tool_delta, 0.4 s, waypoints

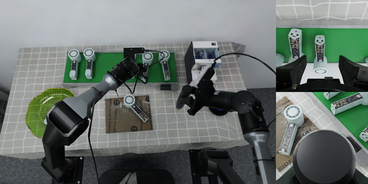R 183 622 246, -56 72 40, 59 1 81, 37. L -27 731 411, -2 88 47, -100 0 -2, 67. Camera 857, 1 92 38, 100 -1 0

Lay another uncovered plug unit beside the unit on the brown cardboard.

R507503496498503500463 L400493538519493536501
